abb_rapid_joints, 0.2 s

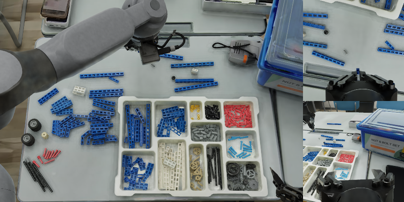R joints -124 68 69 137 31 -27 -25, 302 -317 138, 79 22 -56, 26 -97 -2, 88. L joints -24 -81 76 -57 20 -21 63, 658 36 51, 27 7 -96, -25 97 0, 5. Camera 111 2 997, 38 0 -93, 0 -100 0
T_ROB_R: MoveAbsJ [-123.6,67.9,69.2,137.0,30.9,-26.9,-24.9], vmax, fine, tool0;
T_ROB_R: g_MoveTo 87.8;
T_ROB_L: MoveAbsJ [-24.0,-80.5,76.3,-56.6,20.4,-21.1,62.9], vmax, fine, tool0;
T_ROB_L: g_MoveTo 4.9;

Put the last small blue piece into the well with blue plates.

T_ROB_L: MoveAbsJ [-25.4,-76.8,75.4,-64.6,18.3,-17.6,65.8], vmax, fine, tool0;
T_ROB_L: g_MoveTo 0.0;
